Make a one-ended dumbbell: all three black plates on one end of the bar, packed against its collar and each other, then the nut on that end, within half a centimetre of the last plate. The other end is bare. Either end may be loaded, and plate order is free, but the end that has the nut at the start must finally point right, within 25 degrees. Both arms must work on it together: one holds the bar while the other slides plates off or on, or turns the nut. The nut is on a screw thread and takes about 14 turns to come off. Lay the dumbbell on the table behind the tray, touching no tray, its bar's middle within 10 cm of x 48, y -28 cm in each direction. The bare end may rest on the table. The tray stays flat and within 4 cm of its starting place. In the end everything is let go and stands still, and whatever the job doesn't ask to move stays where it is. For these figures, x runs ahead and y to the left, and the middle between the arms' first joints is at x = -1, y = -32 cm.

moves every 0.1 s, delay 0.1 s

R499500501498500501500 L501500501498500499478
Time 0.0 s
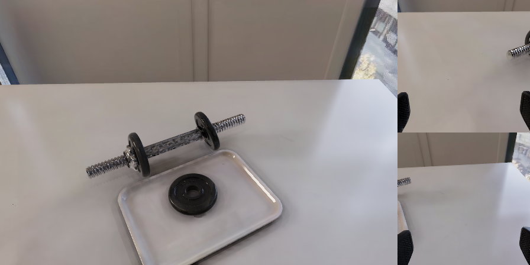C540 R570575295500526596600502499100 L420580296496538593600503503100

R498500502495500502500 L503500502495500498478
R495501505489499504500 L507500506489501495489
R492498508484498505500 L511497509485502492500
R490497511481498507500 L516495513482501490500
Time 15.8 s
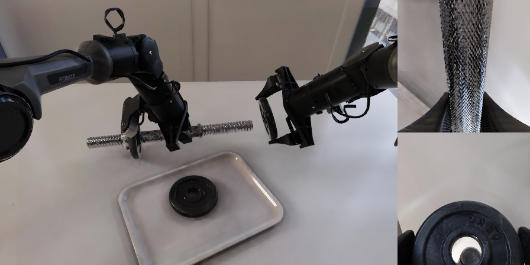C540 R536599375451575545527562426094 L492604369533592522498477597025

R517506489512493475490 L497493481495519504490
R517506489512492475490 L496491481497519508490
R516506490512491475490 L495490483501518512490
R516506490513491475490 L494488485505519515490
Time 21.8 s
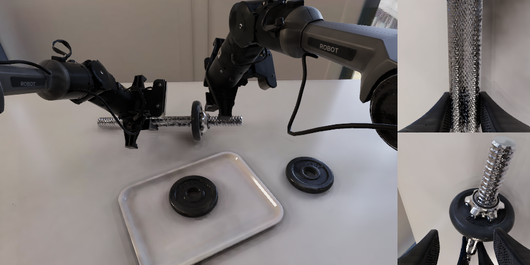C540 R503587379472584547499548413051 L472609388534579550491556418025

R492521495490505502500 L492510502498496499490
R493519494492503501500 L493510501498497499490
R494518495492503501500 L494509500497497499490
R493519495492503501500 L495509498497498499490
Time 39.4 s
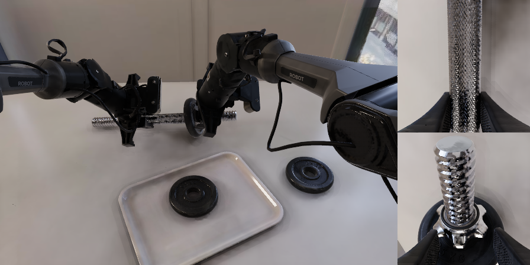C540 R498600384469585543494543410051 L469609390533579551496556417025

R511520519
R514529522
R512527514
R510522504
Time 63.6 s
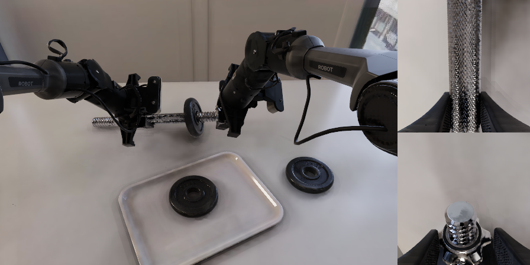C540 R510601384470586541494541409051 L469609391533579552496556417025

R502514518
R506520523
R505517513503500501500
R504509502504501502500
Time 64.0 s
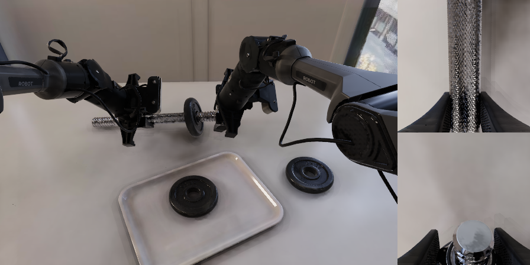C540 R511610388471588537496538408051 L469609391533579552496556417025

R497489486504500502500
R489473474504499502500
R486465476503499502500
R484464480502499502500
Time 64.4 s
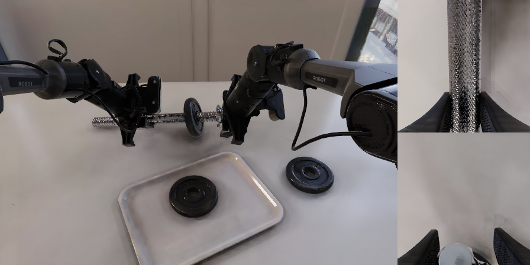C540 R514606383472587541493541409051 L469609391533579552496556417025

R487478501
R493492519
R496499520
R502514519
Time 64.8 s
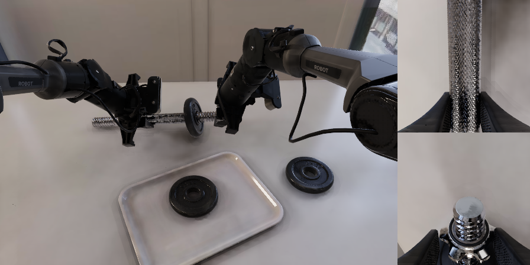C540 R510603385470587539494539408051 L469609391533579552496556417025

R506521523
R505516513504499501500
R504509502504500501500
R497489486504500502500
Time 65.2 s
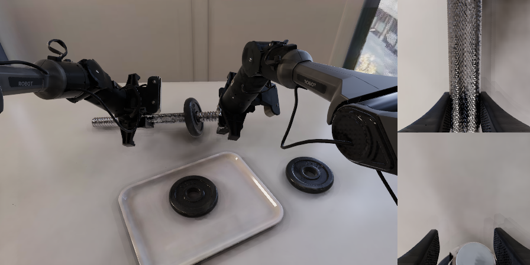C540 R513612388472588538495538408051 L469609391533579552496556417025

R489473473504499502500
R486464476503499502500
R484463481502498502500
R487478501
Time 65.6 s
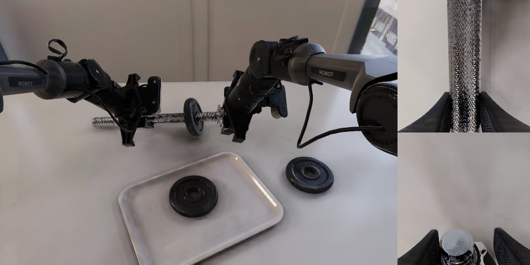C540 R513603383471586542493542409051 L469609390533579552496556417025

R493492519
R496499520
R502513519
R506520523
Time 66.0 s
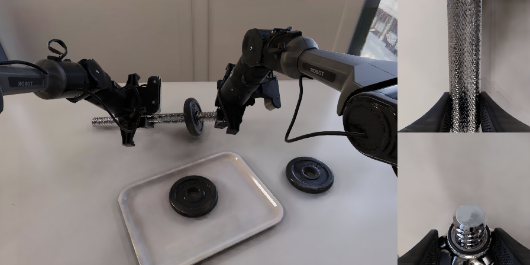C540 R510605386471588538495538408051 L469609391533579552496556417025

R505516514504500501500
R504509502504501502500
R497489486504500502500
R490473474504499502500
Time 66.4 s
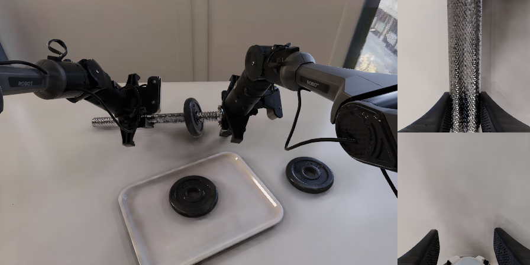C540 R514612386472588538495538408050 L469609391533579552496556417025

R486464476504499502500
R484464481503499502500
R487478501
R492491520
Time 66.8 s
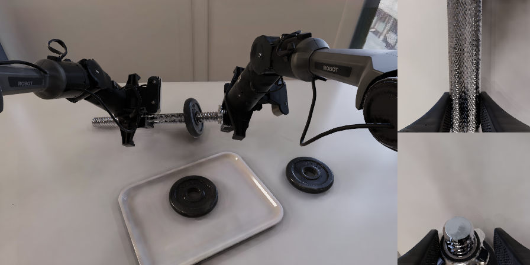C540 R513602382471586542493542409051 L469609390533579551496556417025

R495498520
R502513519
R507520523
R506516514503500501500
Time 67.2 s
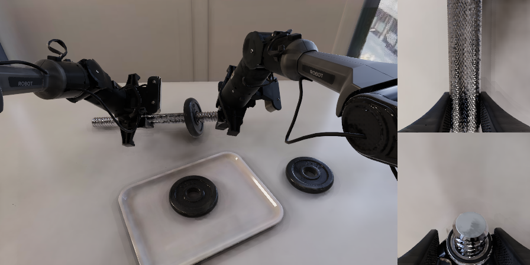C540 R511607387471588538495538408051 L469609391533579552496556417025

R503509503503500502500
R496490486504499502500
R489474473503499502500
R486463476504499502500
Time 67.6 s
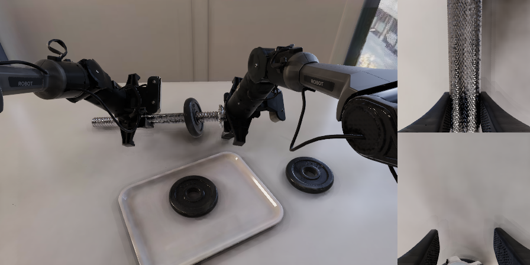C540 R515610384472588539494539408051 L469609390533579551496556417025

R484462481503498502500
R486477501501497502500
R492492520
R495498520
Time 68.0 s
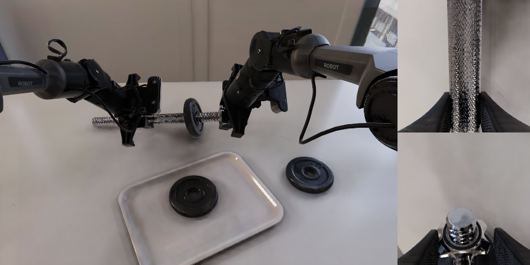C540 R512601384470586541494541409051 L469609390533579551496556417025

R503513519
R506519523
R505515514504500501500
R503509503504501501500
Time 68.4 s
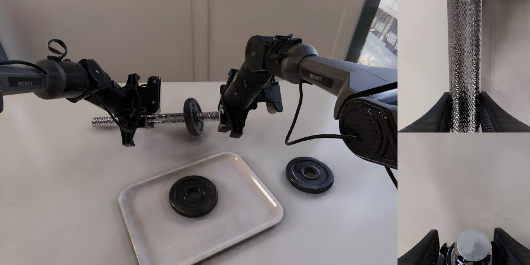C540 R514610388471588537496538408051 L469609391533579552496556417025

R496489486504501502500
R489474474504500502500
R486463477504499502500
R484463482503498502500
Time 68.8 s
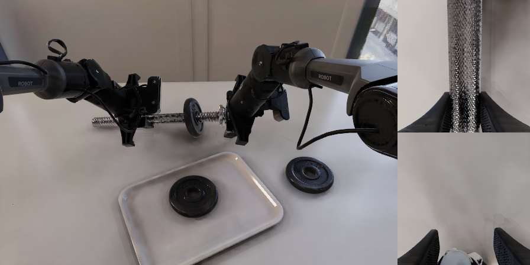C540 R516606383472587541493541409051 L469609390533579551496556417025

R487478501501498502500
R493491519
R496498520
R502513519
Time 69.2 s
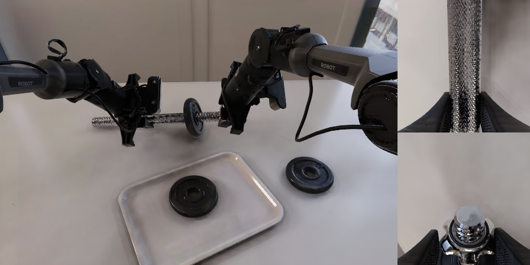C540 R512603384470587539495539408051 L469609391533579552496556417025

R505520523
R504516514503500501500
R503509503504500501500
R496489486504500502500
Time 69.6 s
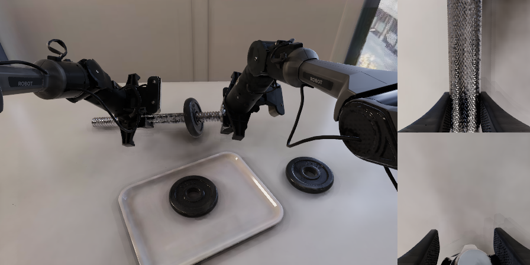C540 R515611387472588538495539408051 L469609391533579552496556417025

R490475473503499502500
R487460483504499502500
R485456493503498502500
R485470497
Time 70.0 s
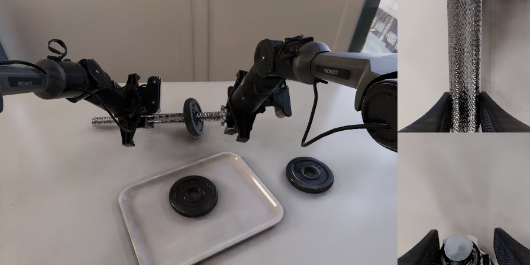C540 R514603383471587541493541409051 L469609390533579551496556417025

R490482499
R494489499
R496491500
R496492500
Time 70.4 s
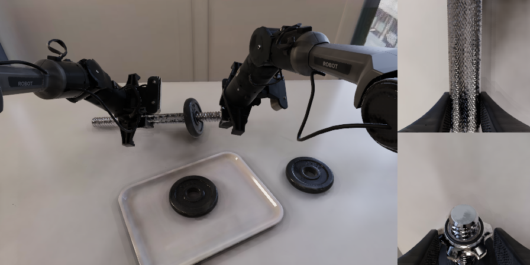C540 R513601382470587540494540409051 L469609390533579551496556417025

R496492500
R496492500
R497493500
R498495500
R499498500
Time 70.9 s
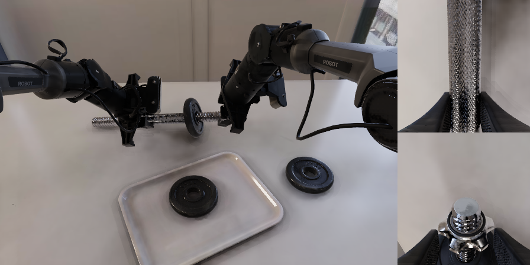C540 R512599382470586541495541409051 L469609390533579551496556417025

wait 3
R501509503
R501517506
R504525518
R506531528
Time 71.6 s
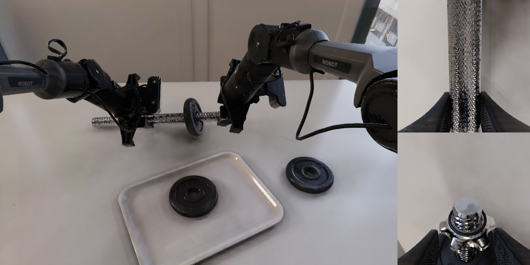C540 R511601384470586541495541409051 L469609390533579551496556417025

R508527527
R509518513
R507510500
R502494485
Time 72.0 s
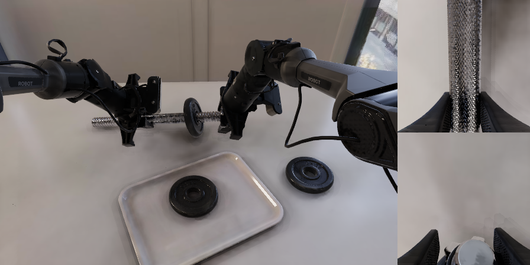C540 R513609387471587539496540408051 L469609391533579552496556417025

R496481473
R493472475
R491473479
R495490500
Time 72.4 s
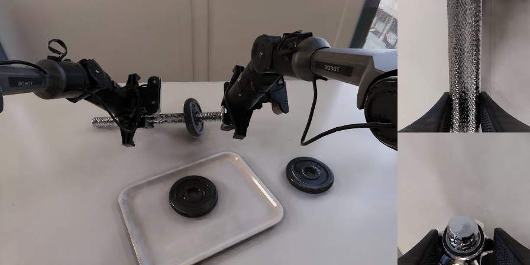C540 R512600381470585543494543410051 L469609390533579551496556417025

R502504520
R507509523
R512525522
R515535525
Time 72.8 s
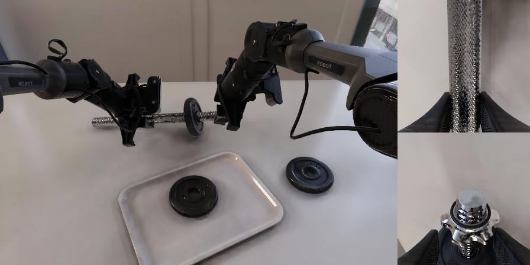C540 R510601384469587539496540408051 L469609391533579552497556417025

R515529524
R512519512502502501500
R507510500503502501500
R500494484503501501500
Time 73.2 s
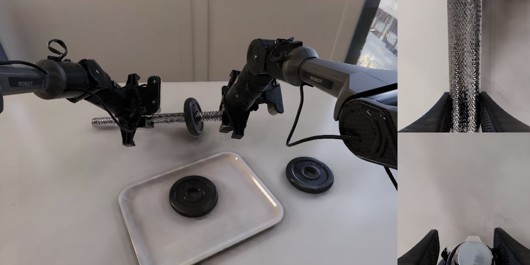C540 R514609387471587539496540408051 L469609391533579552497556417025

R496481472
R493472475
R491474478
R495491499
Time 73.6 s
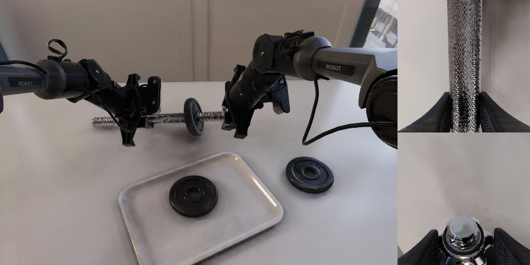C540 R513600381470585543494543410051 L469609390533579551496556417025

R502504520
R506509523
R512525522
R515535525
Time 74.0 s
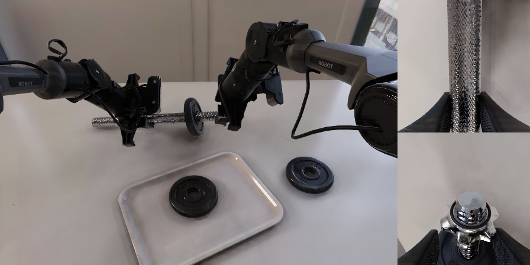C540 R510601384469587539496540408051 L469609391533579552497556417025

R515529523
R513520512
R508509500503501501500
R500494484
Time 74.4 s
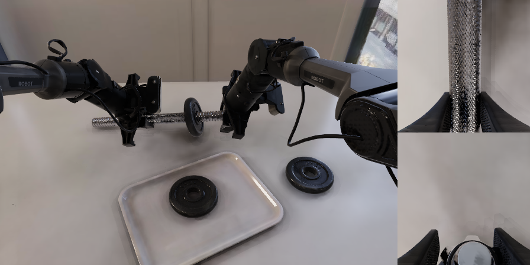C540 R514609387471587539496540408051 L469609391533579552497556417025

R496481472
R492472475
R491474478
R496491499
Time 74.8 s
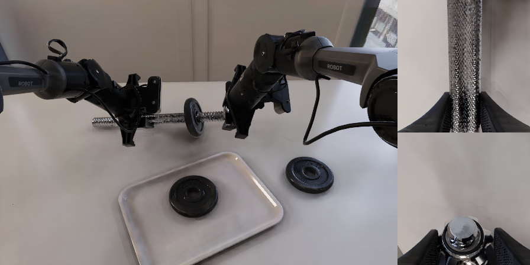C540 R513600381470585543494543410051 L469609390533579551496556417025

R502504520
R506509523
R512524522
R515534525
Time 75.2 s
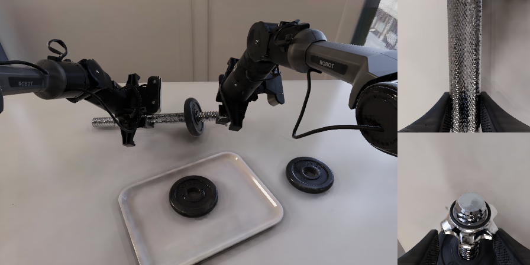C540 R511601384469587539497540408051 L469609391533579552497556417025

R515529523
R512519512502502501500
R508510500503502501500
R501495484503501501500
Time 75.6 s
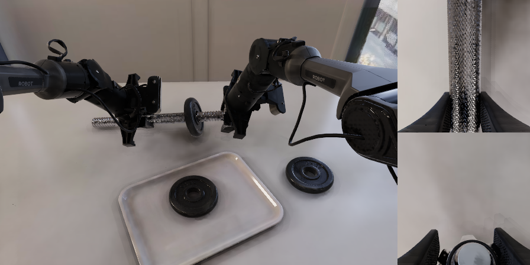C540 R515609387471587539496540408051 L469609391533579552497556417025

R496481472
R492472475
R490473478
R495491500
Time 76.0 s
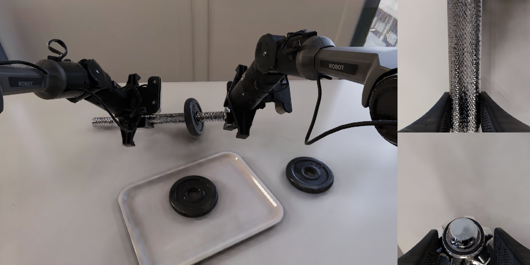C540 R514600381470585543494544410051 L469609390533579551496556417025

R502505520
R507509523
R512525521
R515534525
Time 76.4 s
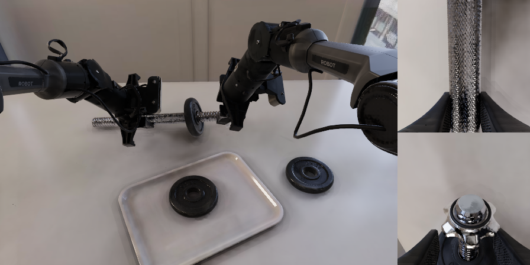C540 R511601384469587539496540408051 L469609391533579552496556417025

R516529523
R513519512
R508510500503501501500
R500494484
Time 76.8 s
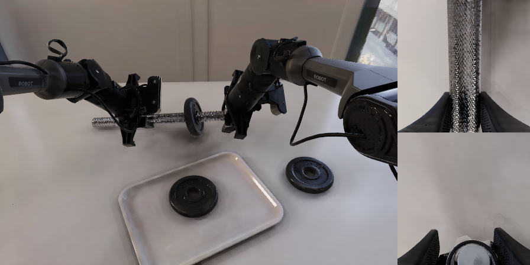C540 R515609387471587539496540408051 L469609391533579552497556417025

R496481472
R493472475
R491473478
R495490500
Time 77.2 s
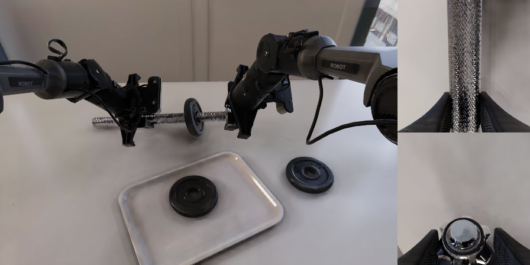C540 R514600381470585543495544410051 L469609390533579551496556417025

R502504520
R506509523
R511525521497501499500
R515536525
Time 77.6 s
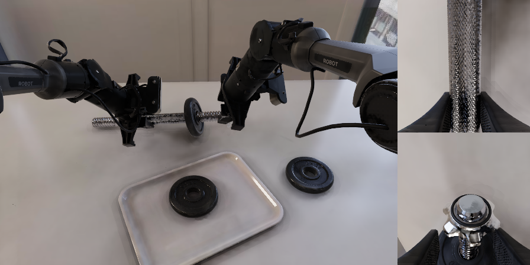C540 R512600384469587539497540408051 L469609391533579552497556417025

R516530524
R515520512502502501500
R509510500503502501500
R501494484503501501500
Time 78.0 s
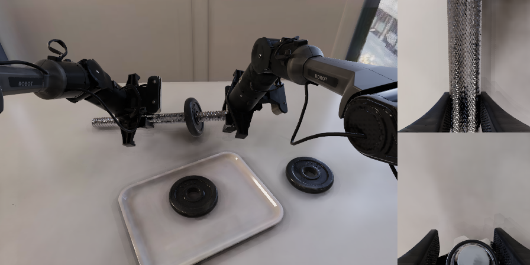C540 R516609387471587539496539408051 L469609391533579552497556417025

R495481472
R492473475
R490474478
R495490500
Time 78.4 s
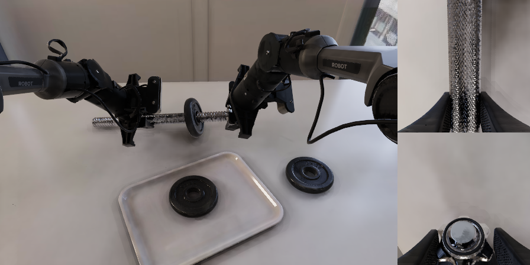C540 R515600381470585543494543410051 L469609390533579551496556417025

R502504520
R506509523
R512525521
R515535524
